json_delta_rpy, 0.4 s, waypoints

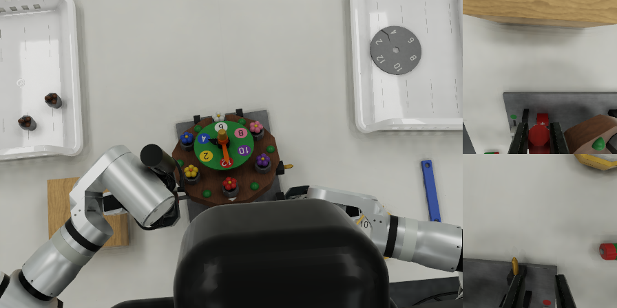R 209 -134 67, 14 2 -99, -99 -9 -14, 30. L 250 127 128, -1 -10 -100, 100 9 -2, 20. Camera 134 10 1181, 18 -1 -98, -7 -100 0

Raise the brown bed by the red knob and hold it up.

{"right": {"position": {"x": -0.1, "y": 0.0, "z": 0.0}, "rotation": {"roll": 0.0, "pitch": -0.1, "yaw": 0.1}, "grip": 0.35}, "left": {"position": {"x": 81.6, "y": 4.8, "z": 88.9}, "rotation": {"roll": -0.5, "pitch": -0.8, "yaw": 0.0}, "grip": 0.00}}
